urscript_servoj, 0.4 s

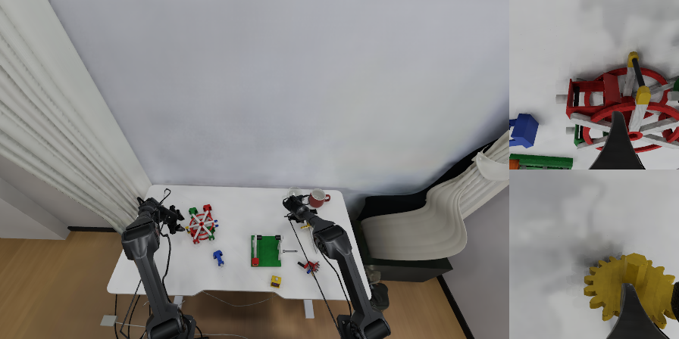R joints 22 148 -112 -32 66 36, 476 -224 97, 12 -48 -87, 3 -88 48, 30. L joints 26 138 -96 -28 58 -65, 435 409 102, 11 -37 -92, 97 26 0, 51. Camera -63 62 1103, 66 -1 -75, 1 -100 2
servoj([0.3768, 2.5891, -1.9529, -0.5669, 1.1508, 0.6223]) # right
rq_move(178) # right
servoj([0.4513, 2.4116, -1.6803, -0.4829, 1.0118, -1.1324]) # left
rq_move(124) # left

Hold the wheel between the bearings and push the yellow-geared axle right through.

servoj([0.3768, 2.5881, -1.9529, -0.5670, 1.1510, 0.6223]) # right
rq_move(179) # right
servoj([0.4515, 2.4154, -1.6975, -0.4666, 1.0301, -1.1482]) # left
rq_move(123) # left
